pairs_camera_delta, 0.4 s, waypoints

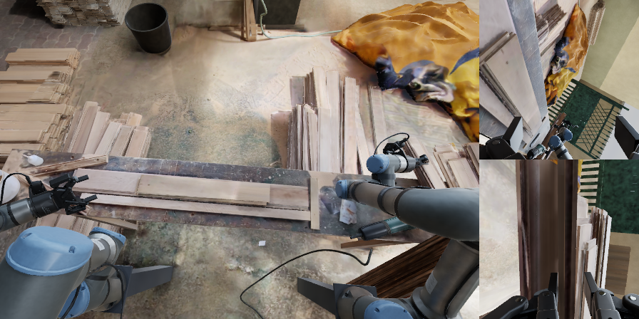R 811 20 1024, 91 1 42, 38 -45 -81, 27. L -526 98 825, 78 -33 53, 3 -83 -56, 87. Camera 1013, 0 -38 -92

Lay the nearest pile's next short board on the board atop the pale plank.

R: position x=-4 y=+1 z=+2 rotation rx=-0.1 ry=-0.6 rz=+0.4 grip=-27 | L: position x=+0 y=+0 z=+1 rotation rx=-0.4 ry=+0.2 rz=-0.1 grip=+1
